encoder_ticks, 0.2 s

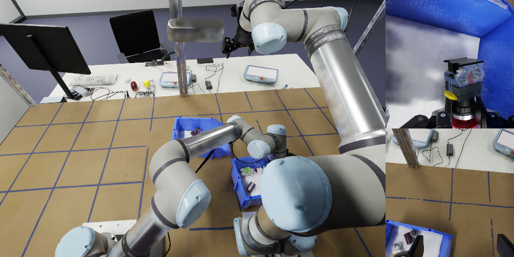R joints 90 -92 73 -101 -90 -6, 579 -243 547, 50 0 -87, 9 -99 5, 87. L joints -148 -147 -49 -88 61 20, 196 -424 56, -52 -10 -85, -81 -26 53, 30. Camera -125 -33 915, 66 -1 -75, -5 -100 -3
3073,997,2880,896,1021,1985,87,365,377,1491,1046,2741,2278,30

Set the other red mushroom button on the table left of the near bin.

3073,997,2880,896,1021,1985,88,370,385,1508,1026,2750,2280,0
